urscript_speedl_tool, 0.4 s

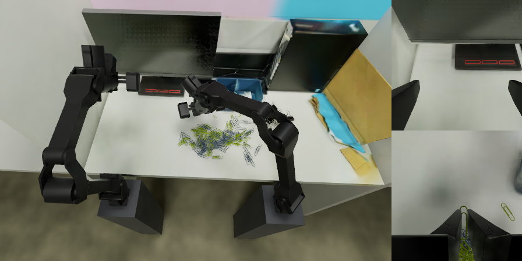R 18 746 540, -11 90 43, 97 0 24, 4. L -276 567 546, 1 67 74, 100 2 -4, 86. Camera 830, 0 86 51, 100 0 0

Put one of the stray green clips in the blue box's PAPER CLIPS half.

speedl(in_tool([0.144, 0.226, -0.044, -0.08, -0.24, 0.20]), a=5) # right
rq_move(255) # right
speedl(in_tool([0.000, 0.000, 0.000, 0.00, 0.00, 0.00]), a=5) # left
rq_move(0) # left
